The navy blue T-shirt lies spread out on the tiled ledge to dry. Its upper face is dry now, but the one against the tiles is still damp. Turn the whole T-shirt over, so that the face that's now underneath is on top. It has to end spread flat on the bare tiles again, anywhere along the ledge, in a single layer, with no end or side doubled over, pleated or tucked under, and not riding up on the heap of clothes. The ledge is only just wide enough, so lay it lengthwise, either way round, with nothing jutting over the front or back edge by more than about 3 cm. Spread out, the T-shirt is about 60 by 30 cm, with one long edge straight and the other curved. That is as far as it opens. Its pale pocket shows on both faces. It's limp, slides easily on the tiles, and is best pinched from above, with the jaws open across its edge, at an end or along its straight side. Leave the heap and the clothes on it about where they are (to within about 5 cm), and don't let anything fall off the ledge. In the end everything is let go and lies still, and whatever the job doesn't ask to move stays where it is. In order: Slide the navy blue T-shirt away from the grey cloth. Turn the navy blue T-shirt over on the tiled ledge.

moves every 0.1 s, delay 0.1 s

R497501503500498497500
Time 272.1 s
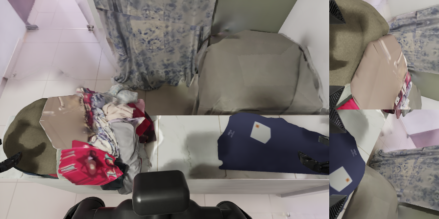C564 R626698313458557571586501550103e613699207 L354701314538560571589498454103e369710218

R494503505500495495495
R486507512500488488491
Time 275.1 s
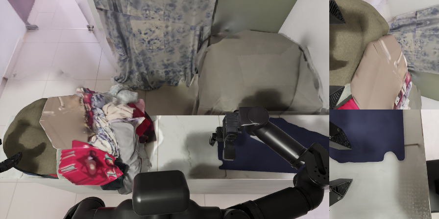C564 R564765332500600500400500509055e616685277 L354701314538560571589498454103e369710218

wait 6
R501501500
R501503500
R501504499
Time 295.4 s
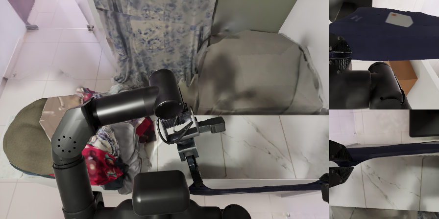C564 R628688276504596529500471596009e594661189 L526688274530570435499432427009e439635300

hold
hold
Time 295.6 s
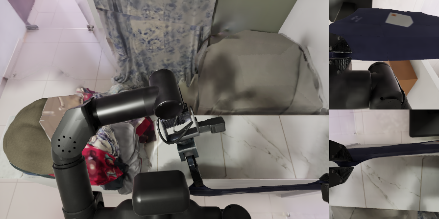C564 R628688276504596529500471596009e594661189 L526688274530570435499432427009e439635300

hold
hold
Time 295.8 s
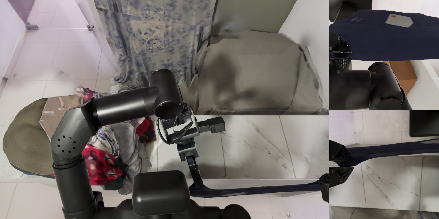C564 R628688276504596529500471596009e594661189 L526688274530570435499432427009e439635300

hold
hold
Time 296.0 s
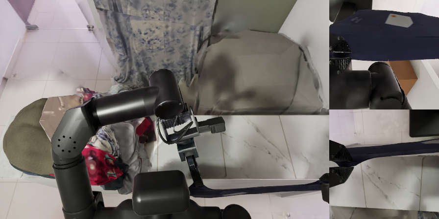C564 R628688276504596529500471596009e594661189 L526688274530570435499432427009e439635300

hold
hold
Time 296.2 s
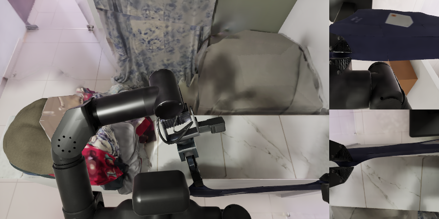C564 R628688276504596529500471596009e594661189 L526688274530570435499432427009e439635300

hold
hold
hold
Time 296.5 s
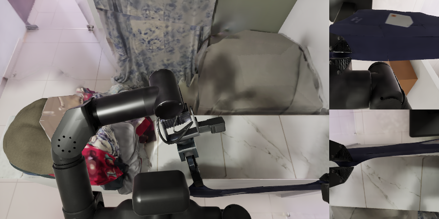C564 R628688276504596529500471596009e594661189 L526688274530570435499432427009e439635300

hold
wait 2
R501505500 L499506500
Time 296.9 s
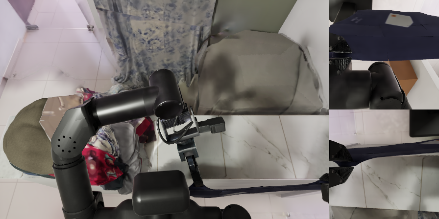C564 R628688276504596529500471596009e594661189 L526688274530570435499432427009e439635300

R501511500 L499511500501500501492
R500526499e488493494 L499526501504500501492
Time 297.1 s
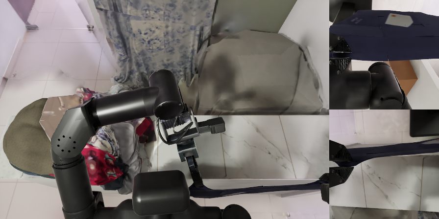C564 R628689276504595529500470596009e594661189 L526689274530570435499432426009e439635300

R500537500e485493492 L499538502506500501492e494496496
R499549498 L498549503508500501492e493497498
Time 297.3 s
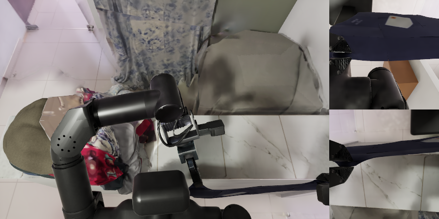C564 R629695277505595531500469595009e592661188 L526695274530572437499435424009e438635301

R498555501499501501492 L497555505510500501492
R495554511 L494553513510500500491
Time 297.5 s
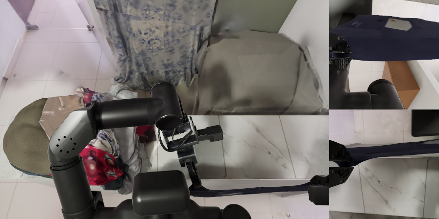C564 R629705277505595530500470595009e591661186 L527705275530576443499440420009e437635300

R493551521501500501492 L493551522510500500492
R492545531 L492546531509499500491
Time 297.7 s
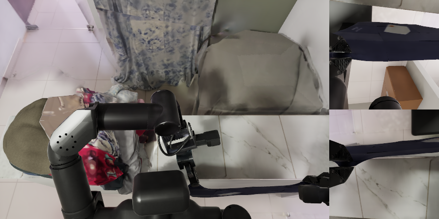C564 R629713278505595530501470595009e591664186 L526712277530579447499445417009e436636301

R491541537501500501492 L491542535508499500491
R490538541 L490539540508499500492
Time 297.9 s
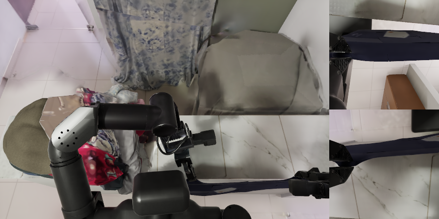C564 R627724287505595532501468595009e595665188 L524724285531584455499453412009e434640305

R489536542501499501492 L490537542508500500491
R489534544e532509530 L490535543509499499491e489526515
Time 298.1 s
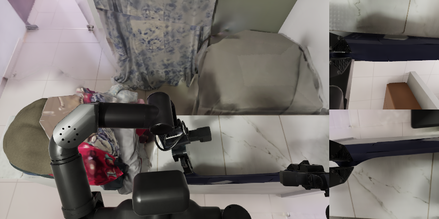C564 R625731295505594533501467594009e600666193 L522731294531586461499459409009e432644307

R489533544e534510536 L490533544509499499492e487527515
R489530547499499501492 L490530545508499498491
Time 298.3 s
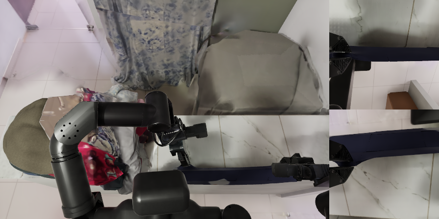C564 R623738304505594533501467594009e606668199 L520738303532589467499466406009e430648310

R489528548498500501492 L491528546508499498492
R489526550497500501492 L491527549509498499491
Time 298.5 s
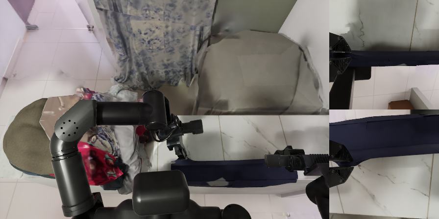C564 R621743313505595532501468595009e612670208 L518743312533590473498472404009e427652312

R489525550 L491525550508499499492
R489524551496499500492 L491525551507499498492
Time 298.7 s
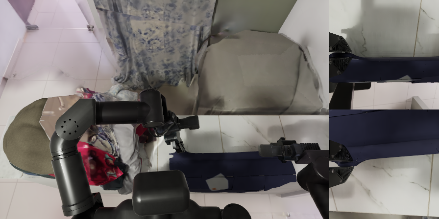C564 R619748323505595531501469595009e618672218 L516748322534592479499479402009e426656313

R489524551494499500493 L492525551507498498492e493525508
R489524551490500501492 L492525551506498498491e495526509
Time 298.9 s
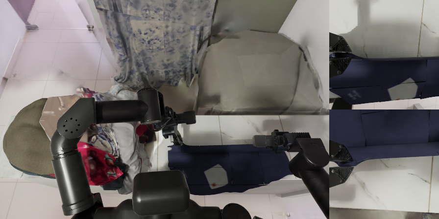C564 R617753333505596528501472596009e622676231 L514753333535593485498484401009e424659314

R491524550487500502492 L494524551504499497491
R490523552486500502492 L493524552504499498492
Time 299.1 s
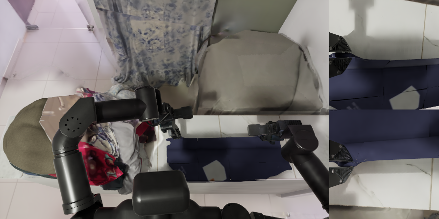C564 R616757342505598520501480598009e623682245 L513757342537592488498488401009e424664316

R491523552486500501492 L493524554505498499492
R491520547487500501492 L493523550505498500491
